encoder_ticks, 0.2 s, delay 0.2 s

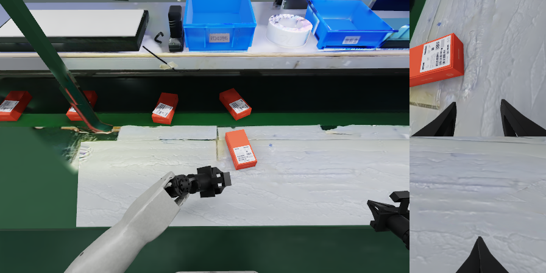R joints 37 -20 -29 109 -16 -26 25, 363 -513 119, 79 3 -61, 5 -100 1, 0. L joints 3 32 -38 -105 -16 16 39, 457 -5 119, 34 -71 -62, -92 -12 -37, 45. Torso joints -205. Base. Head 0 55. Camera 160 61 826, 57 0 -82, -1 -100 0
2470,1826,1718,3285,1861,1748,2328,0,2080,2415,1620,851,1862,2224,2492,45,-205,0,0,2048,2048,2671

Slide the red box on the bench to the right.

2470,1826,1718,3285,1861,1748,2327,0,2080,2415,1620,851,1862,2225,2491,44,-205,19,-6,2054,2048,2672
